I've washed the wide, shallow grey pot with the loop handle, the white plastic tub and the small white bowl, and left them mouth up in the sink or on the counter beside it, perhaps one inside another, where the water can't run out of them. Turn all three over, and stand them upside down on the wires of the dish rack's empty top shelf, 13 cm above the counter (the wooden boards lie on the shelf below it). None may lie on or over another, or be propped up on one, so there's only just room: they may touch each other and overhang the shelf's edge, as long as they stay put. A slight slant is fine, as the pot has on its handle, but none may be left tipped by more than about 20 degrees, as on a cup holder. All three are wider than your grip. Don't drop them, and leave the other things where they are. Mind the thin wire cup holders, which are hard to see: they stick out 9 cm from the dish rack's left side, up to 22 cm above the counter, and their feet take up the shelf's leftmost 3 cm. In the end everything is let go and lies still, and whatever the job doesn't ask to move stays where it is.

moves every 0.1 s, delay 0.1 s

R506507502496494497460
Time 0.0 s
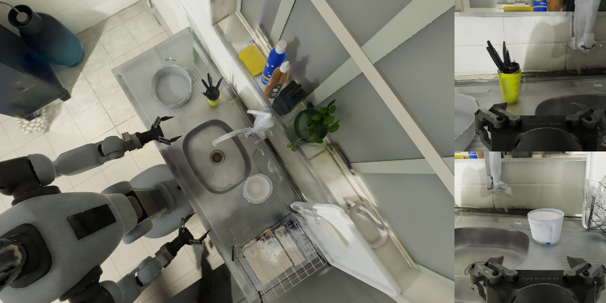C584 R476733193573528562565499424097e358679094 L444729305588525540542500409102e292705242

R512515505491488493460
R517515505488486492460
R516512506488486493460e542512478
R515506507487486494460e543508478
R514505508486486494463
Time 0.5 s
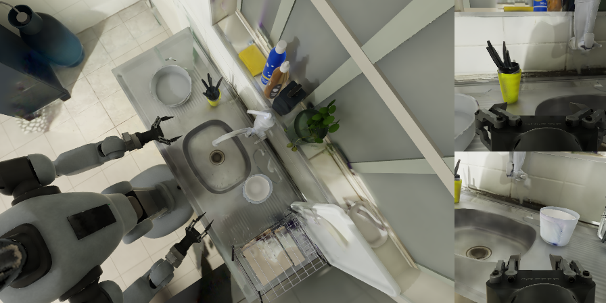C584 R482739196560536572580477445027e375684086 L444729305588525540542500409102e292705242

R515500510487486494478
R515500510487486495490
R517498511486487495500
R517497512486487495500
R516494515486487495500
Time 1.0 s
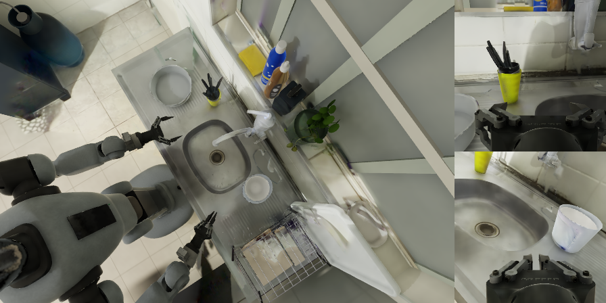C584 R489740201547549574587462470011e397685080 L444729305588525540542500409102e292705242

R516495515485488495500
R516492517485488496500
R517490516484488496500
R519488515484488496500
R519487513484489497500
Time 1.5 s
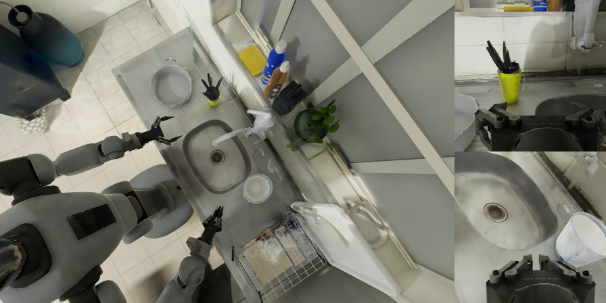C584 R496738208534567565588453502011e428684081 L444729305588525540542500409102e292705242

R522487511484490497500
R524486511484490497500
R527486510483491498500
R529486509483491499500
R531486511484491499500
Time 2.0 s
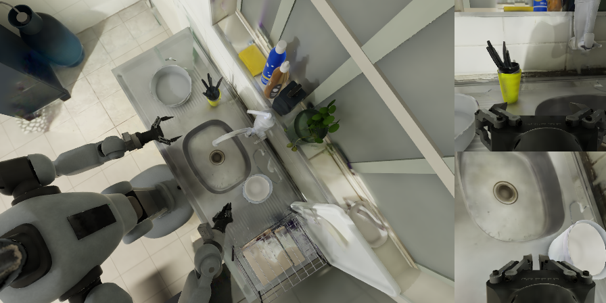C584 R508733212524586544584458535011e460680094 L444729305588525540542500409102e292705242

R531488510484492500500
R519492508491495500500
R517494507493496500500
R515498504489495501500
R518495507490496500500
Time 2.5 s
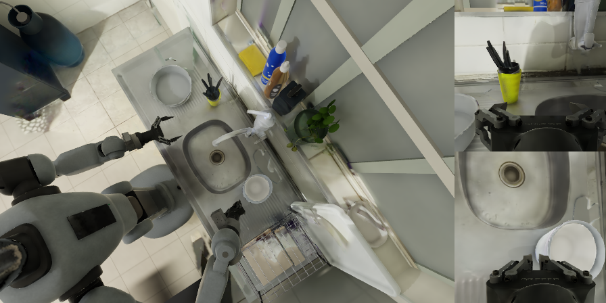C584 R517730215520593529580467550011e475678108 L444729305588525540542500409102e292705242

R511497505495497500500e517484514
R509499503495498501500e515481510
R512499500493498500500
R511498503495498500500
R508499503496498500500
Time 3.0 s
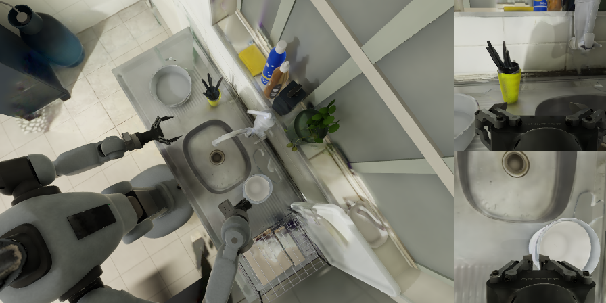C584 R522729217518596520578474557011e484672118 L444729305588525540542500409102e292705242

R508500502495498500500e512480510
R507499503495497500500e513476510
R510498500495498499500
R505499501
hold
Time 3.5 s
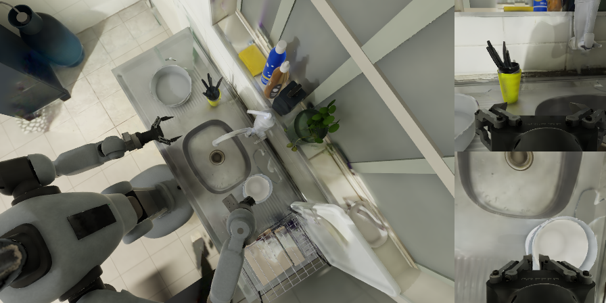C584 R525729218517597514576478561011e488666122 L444729305588525540542500409102e292705242

hold
hold
R501502500496499505500
R502504500492499510500
R506504501491500511500e518461528
R509504499490500509500
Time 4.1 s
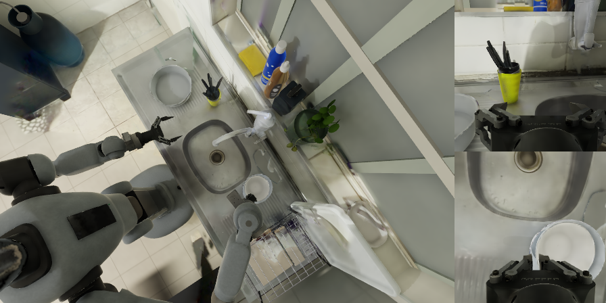C584 R524731218504600506576493564011e491660128 L444729305588525540542500409102e292705242

R510505498494500504500
R505507499
R501508499e502487501
R499509500e502483501
R503504498
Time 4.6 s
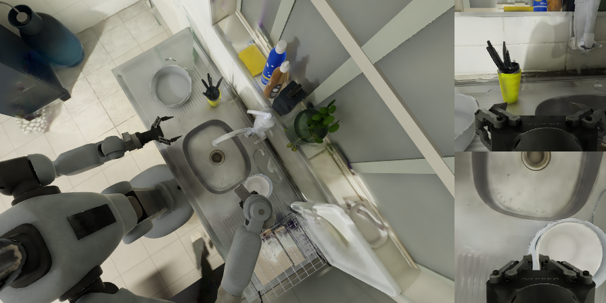C584 R526734218500600501576499565011e495651134 L444729305588525540542500409102e292705242

R502502499
hold
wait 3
R500503501500500501500
R501506501499500502500
R501506501
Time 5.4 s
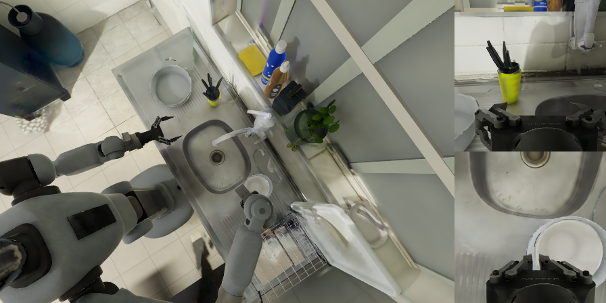C584 R527735218500600501576500565011e495649136 L444729305588525540542500409102e292705242

R500506500498500502500e503485510
R499507499498500503500e503482512
R504504498
R503505499498500501500
R501506500
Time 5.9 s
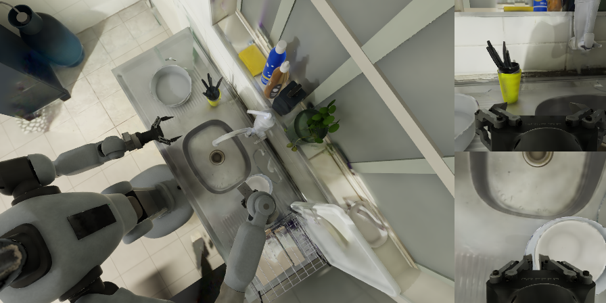C584 R527738219496600498576504565011e496645140 L444729305588525540542500409102e292705242

R500505499e501487508
R499506499e501484507
R504505498
R501504499
R500504499
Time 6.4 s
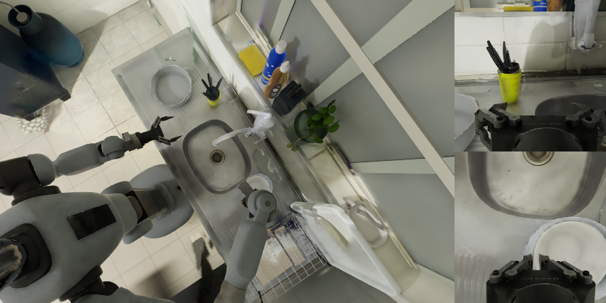C584 R527740219496600497576505565011e497641142 L444729305588525540542500409102e292705242

R500506500e501492506
R500507500e501490507
R502504498
R501502499
R500503500
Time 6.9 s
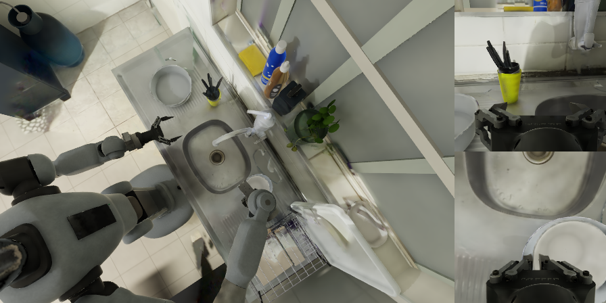C584 R527742219496600497576505565011e497639144 L444729305588525540542500409102e292705242

R500503500e500493505
R499503500e500491506
R501501498
hold
hold
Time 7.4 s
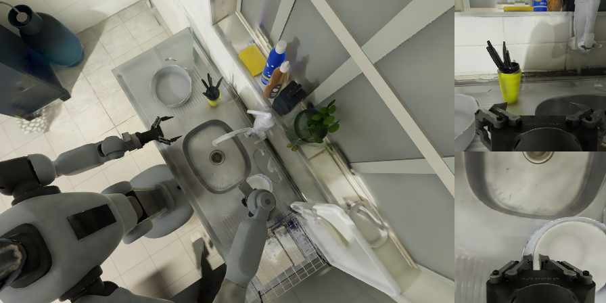C584 R527743219496600497576505565011e497637145 L444729305588525540542500409102e292705242

hold
R500500499499500501489
R500499499499501501489
R499498499500501499492
R499496499501500498492
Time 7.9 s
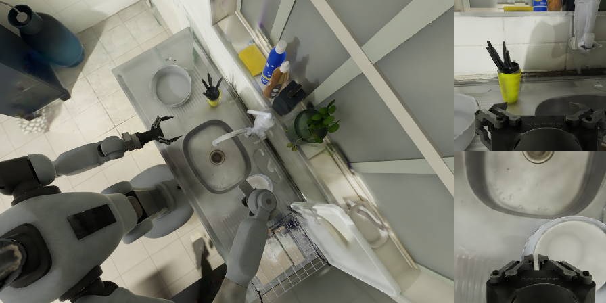C584 R527743219496600497577505564008e497636144 L444729305588525540542500409102e292705242

R498494499503499496493e498488489
R498493499505500495494e497488484
R497493498504500495495
R496495499503500496500
R497495500503499497500
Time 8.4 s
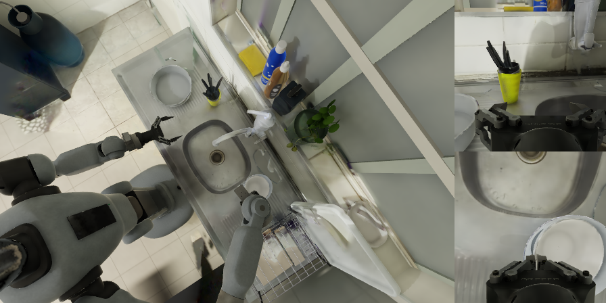C584 R527740218505600504577494564003e495633137 L444729305588525540542500409102e292705242

R499494500503499497500
R502492501504500496500
R502491502504500496498
R501489502504500496498
R502487503504500495498
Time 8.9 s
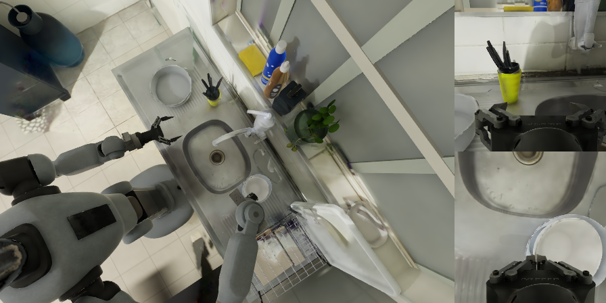C584 R527737218512599510575485564003e494632131 L444729305588525540542500409102e292705242

R502486503504500495498e496491490
R502486503504500496498e496490491
R502491501
R501496500
R501498500
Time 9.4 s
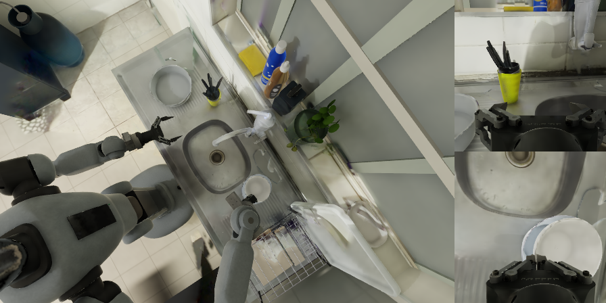C584 R527734219516598514574479563003e492630127 L444729305588525540542500409102e292705242

R502498501
R502498501
R502498501
R502498501
R502498501
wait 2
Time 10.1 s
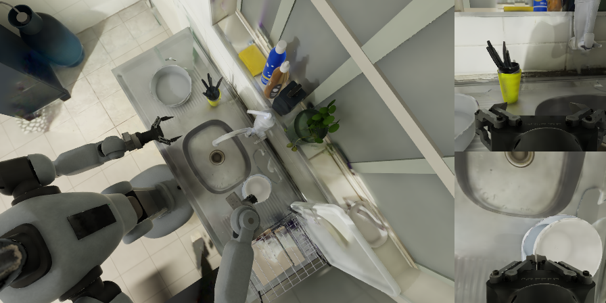C584 R527733219516598514575479563003e492629127 L444729305588525540542500409102e292705242

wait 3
R500482500
R499465500
R501457500504501501498
R499460498508502504498
R497464495512504507498
